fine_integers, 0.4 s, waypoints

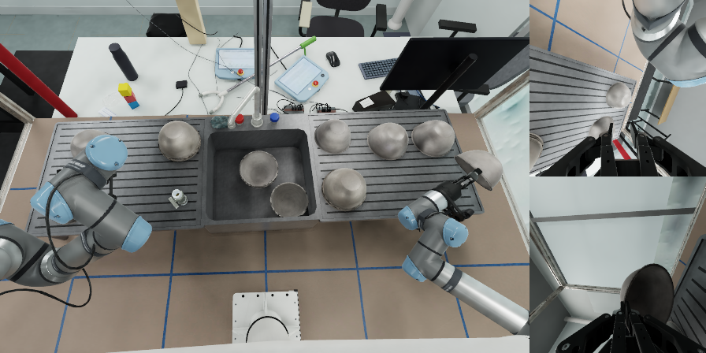R 501 -756 346, 50 -86 12, 6 -11 -99, 7. L 462 542 454, 11 65 -76, -29 75 60, 35. Camera 164 29 1186, 37 -3 -93, -3 -100 2
50098,-75554,34597,-4855,17907,-20323,650,46201,54171,45363,-3531,27456,9904,3539

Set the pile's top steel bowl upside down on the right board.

49713,-74953,31957,-4859,17882,-20294,0,46182,54155,45379,-3529,27432,9872,3606
